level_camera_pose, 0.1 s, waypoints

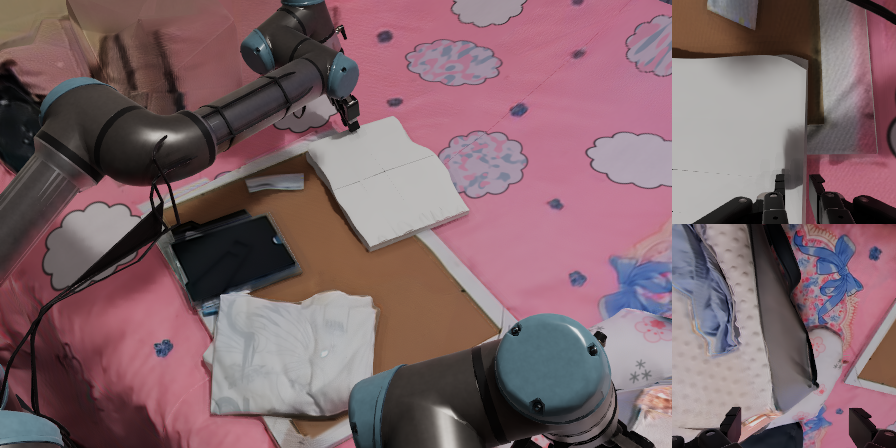R 252 777 441, 33 88 35, -75 1 67, 88. L 30 1162 1361, 31 95 -7, -42 21 88, 24. Camera 1206, 0 73 68, 100 0 0
R563694360533588535425501567088 L508791590531595493458521588024

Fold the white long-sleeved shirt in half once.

L508791590532595493458520589024
